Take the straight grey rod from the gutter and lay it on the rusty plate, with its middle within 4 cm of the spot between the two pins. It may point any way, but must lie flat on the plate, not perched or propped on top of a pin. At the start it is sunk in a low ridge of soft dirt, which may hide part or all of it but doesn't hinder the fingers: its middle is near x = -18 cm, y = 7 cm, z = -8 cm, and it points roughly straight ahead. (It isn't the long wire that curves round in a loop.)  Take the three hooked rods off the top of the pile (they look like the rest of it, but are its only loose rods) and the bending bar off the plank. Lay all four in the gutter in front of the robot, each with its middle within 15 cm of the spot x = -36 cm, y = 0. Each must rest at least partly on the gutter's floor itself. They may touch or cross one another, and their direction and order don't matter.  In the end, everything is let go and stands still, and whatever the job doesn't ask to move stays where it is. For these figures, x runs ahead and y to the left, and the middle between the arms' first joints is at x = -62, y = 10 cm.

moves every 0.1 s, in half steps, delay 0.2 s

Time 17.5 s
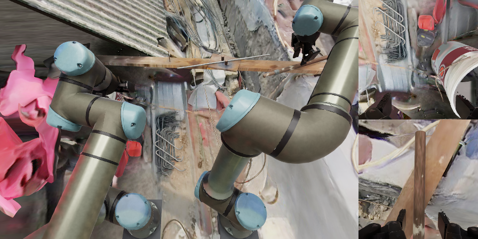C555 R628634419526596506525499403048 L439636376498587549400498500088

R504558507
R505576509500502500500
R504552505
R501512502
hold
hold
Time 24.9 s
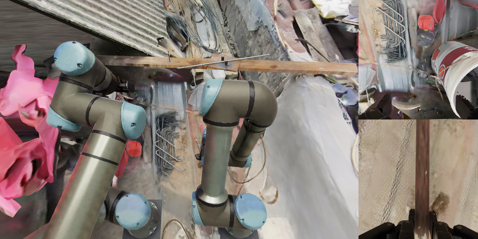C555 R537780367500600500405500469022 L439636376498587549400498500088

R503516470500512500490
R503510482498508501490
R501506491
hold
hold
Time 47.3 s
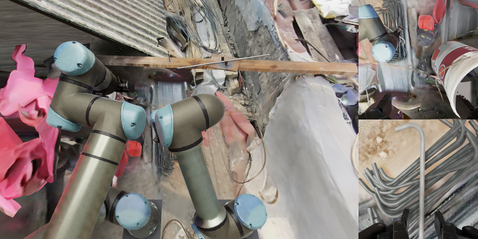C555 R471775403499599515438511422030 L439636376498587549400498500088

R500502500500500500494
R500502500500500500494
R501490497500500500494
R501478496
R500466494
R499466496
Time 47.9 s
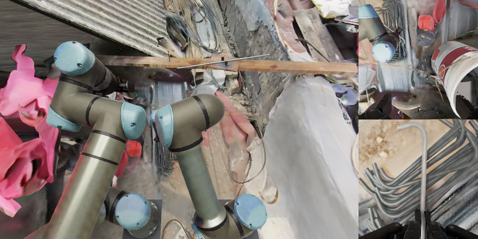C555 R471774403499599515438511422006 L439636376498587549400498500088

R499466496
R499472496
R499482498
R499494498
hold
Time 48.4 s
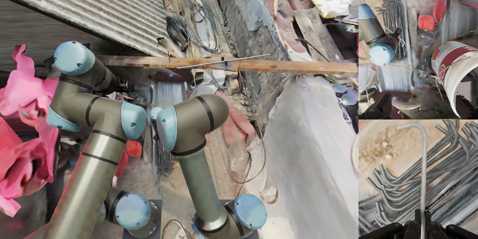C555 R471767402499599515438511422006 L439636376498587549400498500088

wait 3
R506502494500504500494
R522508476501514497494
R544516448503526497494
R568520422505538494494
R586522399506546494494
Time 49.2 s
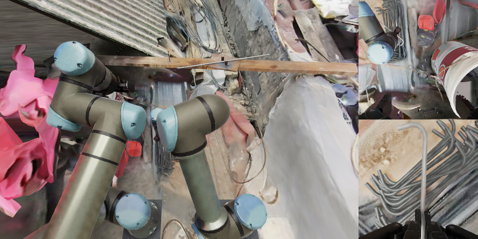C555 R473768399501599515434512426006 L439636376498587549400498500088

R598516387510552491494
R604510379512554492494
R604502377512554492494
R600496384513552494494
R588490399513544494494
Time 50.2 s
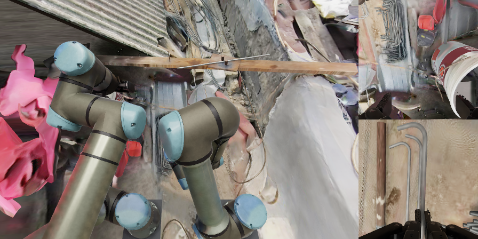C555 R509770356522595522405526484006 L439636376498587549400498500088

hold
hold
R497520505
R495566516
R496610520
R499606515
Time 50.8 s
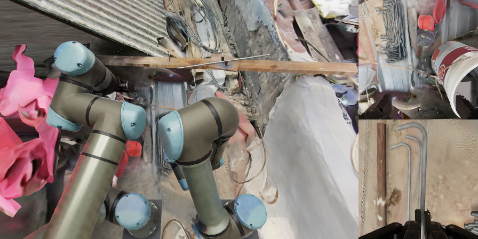C555 R509771357522595522405526484006 L439636376498587549400498500088

R501560504
R500518500
hold
hold
hold
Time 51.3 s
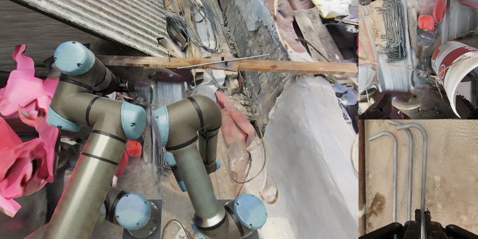C555 R509786359522595522405526484006 L439636376498587549400498500088

R500502500498500501520
R500502500498500501520
R500500500500500500520
R500498500502500499508
R501486502
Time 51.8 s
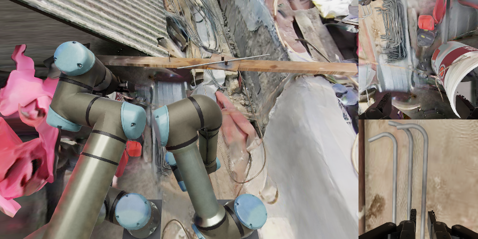C555 R509786359522595521405526484022 L439636376498587549400498500088

R500476500
R499466503
R499472503
R498484501
R498494501
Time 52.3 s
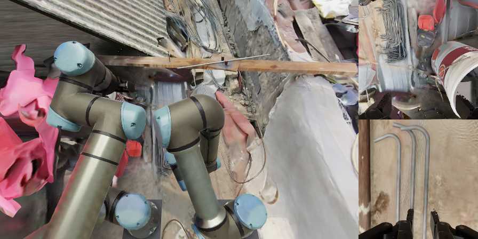C555 R509782359522595522405526484026 L439636376498587549400498500088

hold
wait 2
R499490504
R499462515
R498426526
R500390532
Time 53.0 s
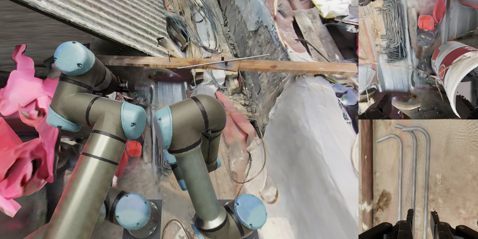C555 R509780359522595522405526484026 L439636376498587549400498500088

R505370528
R510362520
R513372508
R515396500
R510432497
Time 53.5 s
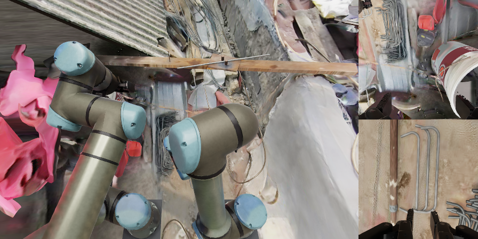C555 R510755364522595522405526484026 L439636376498587549400498500088

R506468498
R502492499
hold
hold
hold
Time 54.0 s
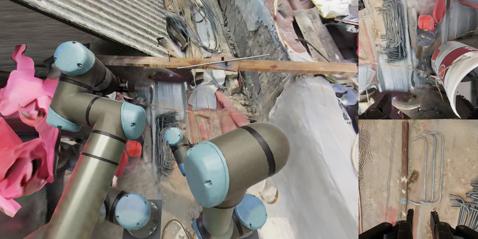C555 R512744364522595522405526484026 L439636376498587549400498500088

hold
hold
hold
hold
hold
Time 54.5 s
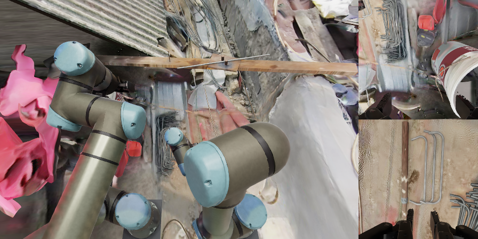C555 R512744364522595522405526484026 L439636376498587549400498500088

hold
hold
hold
hold
hold
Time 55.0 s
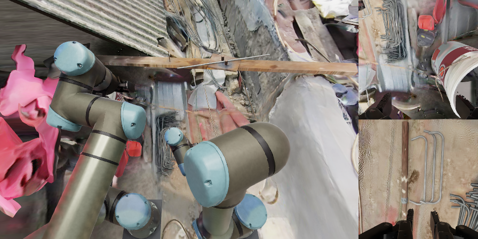C555 R512744364522595522405526484026 L439636376498587549400498500088

done
